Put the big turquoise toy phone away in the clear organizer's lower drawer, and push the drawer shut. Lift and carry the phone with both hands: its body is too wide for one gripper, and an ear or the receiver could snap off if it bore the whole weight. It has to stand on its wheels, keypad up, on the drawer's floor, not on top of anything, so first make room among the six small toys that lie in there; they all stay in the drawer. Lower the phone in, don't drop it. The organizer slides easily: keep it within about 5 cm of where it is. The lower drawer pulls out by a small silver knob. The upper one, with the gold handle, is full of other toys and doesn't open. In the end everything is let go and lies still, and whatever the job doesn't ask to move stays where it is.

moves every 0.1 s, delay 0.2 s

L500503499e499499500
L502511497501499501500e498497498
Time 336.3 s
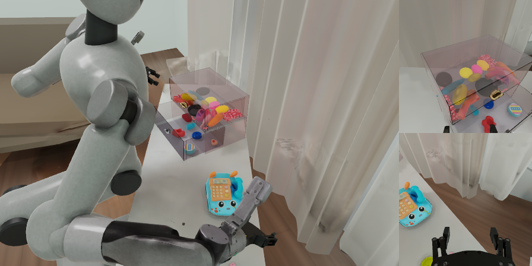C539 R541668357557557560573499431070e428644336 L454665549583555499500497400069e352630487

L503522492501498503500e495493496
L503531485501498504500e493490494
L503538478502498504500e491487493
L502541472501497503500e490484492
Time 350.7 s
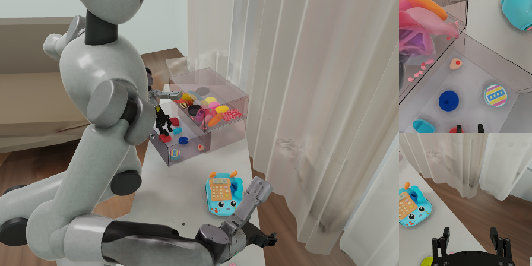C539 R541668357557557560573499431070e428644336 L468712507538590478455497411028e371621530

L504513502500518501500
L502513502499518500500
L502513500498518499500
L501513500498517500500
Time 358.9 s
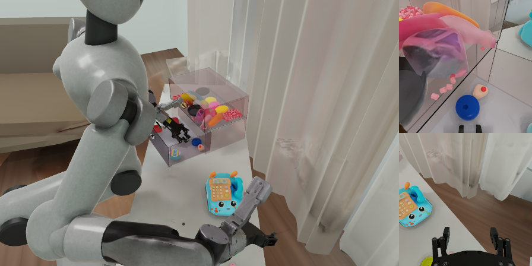C539 R541668357557557560573499431070e428644336 L488725514572565476463507407020e376638520

L493498513505502502500
L493498513506502502500
L493498513506502503500
L492499512506502504500
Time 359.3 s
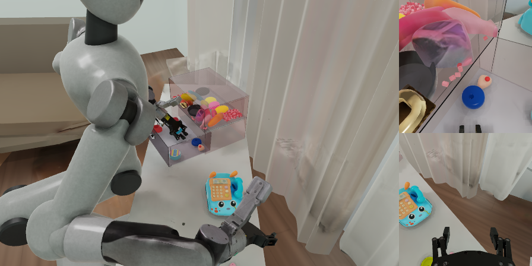C539 R541668357557557560573499431070e428644336 L484725520568570479459513410019e376634524

L490498511505502505500
L489499509504502506500
L488499508505503507500
L488498507505503507500
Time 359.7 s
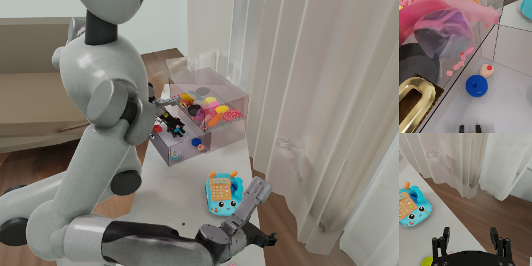C539 R541668357557557560573499431070e428644336 L481726524563575481456515412019e375631526

L488498507504503506500
L488499507504502506500
L487499508505503507500
L488499507505504507500
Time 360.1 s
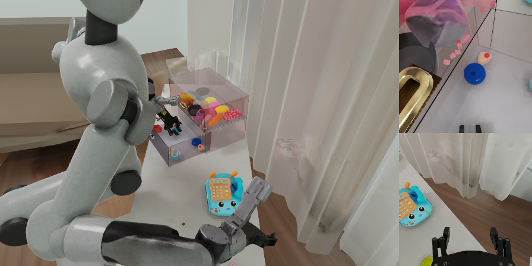C539 R541668357557557560573499431070e428644336 L475726527555582485452516414019e375627529

L488499507505506508500
L489499506504508509500
L491499508505510509500
L491499510506512510500
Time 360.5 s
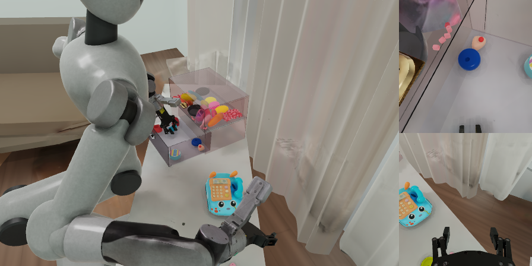C539 R541668357557557560573499431070e428644336 L470726529543589486443515419019e377624533

L492499510507513511500
L494499512507513511500
L498498507504507506500
L499498508504506505500
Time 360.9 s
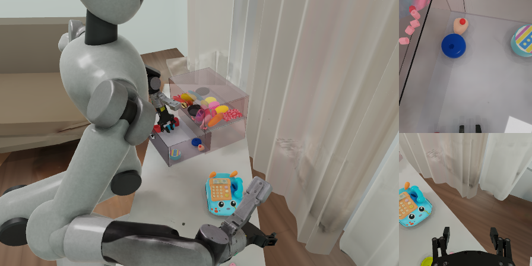C539 R541668357557557560573499431070e428644336 L465727533525596488427510433019e382622537

L494501508506509509500
L498500507505507506500
L502494499499503501500
L500489495495502499500
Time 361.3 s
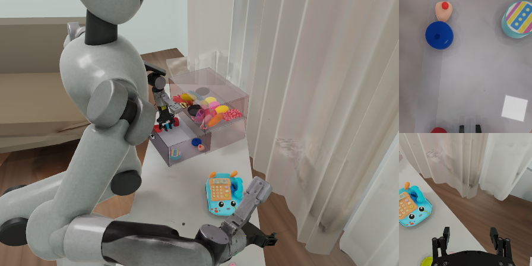C539 R541668357557557560573499431070e428644336 L463726536515599492420507441019e385622539

L500486496494501499500
L498487496494501499500
L498487495494501499515
L497487495494501499515
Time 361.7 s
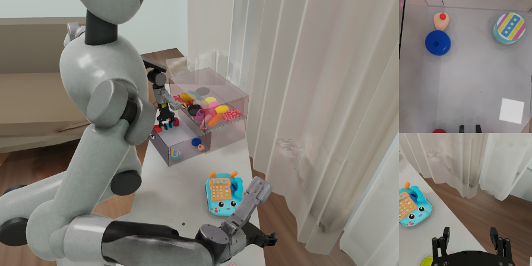C539 R541668357557557560573499431070e428644336 L463721533516597482419503442022e385619540

L499492498497501499509
L499497501
hold
hold
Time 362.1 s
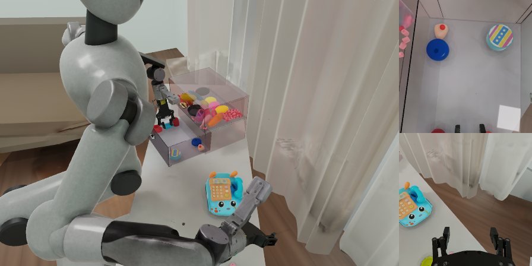C539 R541668357557557560573499431070e428644336 L463719532517596478418501442033e384617541

L510493483496501498500e502503500
L533475439487504493500e507509499
L553448389477508488500e514516498
L552422359471512485500e519520498
L529447414483509490500e512512499
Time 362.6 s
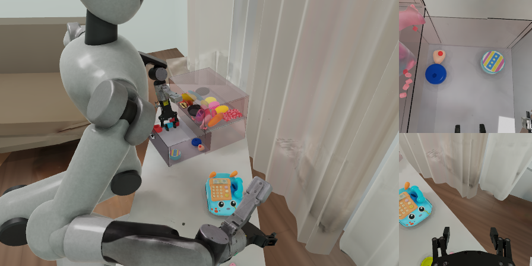C539 R541668357557557560573499431070e428644336 L474709508523589460416497447033e387620540

L514443421484511492500e514511499
L504429407480513493500e517512499
L499439424484512493500e514510499
L498475470494505497500e506504500
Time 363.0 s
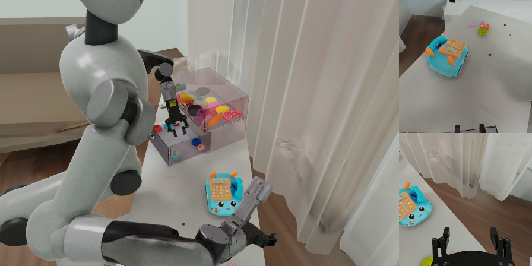C539 R541668357557557560573499431070e428644336 L481681467524569432408495462033e392625540

L500495494
hold
hold
hold
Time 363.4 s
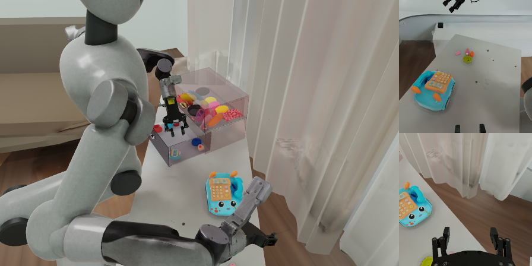C539 R541668357557557560573499431070e428644336 L481675460522565427406495467033e396627539

L502500498e502501500
L506501493497499501500e507505499
L512503487493499503500e515510498
L518505481491499505500e525514496
L523507476491499507500e535516495
L525509471491501508500e543515494
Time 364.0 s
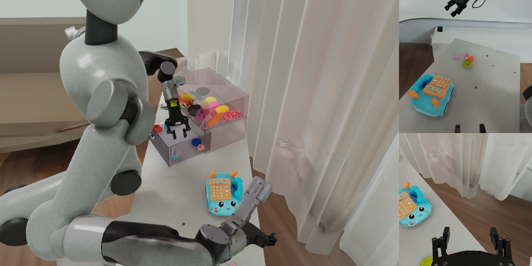C539 R541668357557557560573499431070e428644336 L485676455521559422407488466033e402630539

L526511466492502509500e551511494
L526513465494504510500e558505492
L524517467498505510500e562499491
L524520471503505510500e564491489
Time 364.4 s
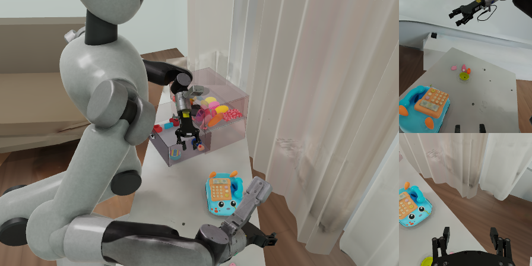C539 R541668357557557560573499431070e428644336 L494680441510551415409470471033e421634536

L523524478507506509500e564484487
L525526488510505507500e561477485
L527526499513503505500e555472485
L528524508515502503500e548470484
